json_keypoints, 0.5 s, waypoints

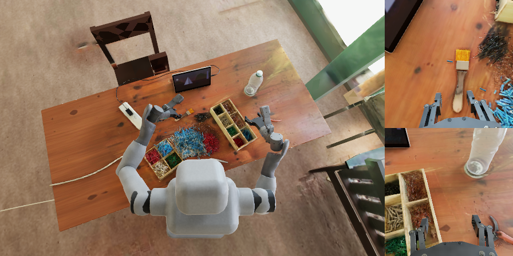R 465 -326 135, 78 21 -59, 27 -96 2, 72. L 516 118 71, 38 -41 -83, -72 -69 1, 43. Camera 17 36 1271, 31 -1 -95, -1 -100 0
{"right": {"points": [370.9, -351.6, 205.3, 452.2, -282.1, 133.9, 477.6, -370.9, 136.3]}, "left": {"points": [470.3, 166.8, 171.0, 493.0, 96.3, 71.6, 538.1, 139.7, 70.8]}}

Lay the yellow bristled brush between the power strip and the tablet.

{"left": {"points": [500.6, 111.8, 166.5, 507.8, 47.7, 60.7, 558.8, 83.7, 60.7]}}
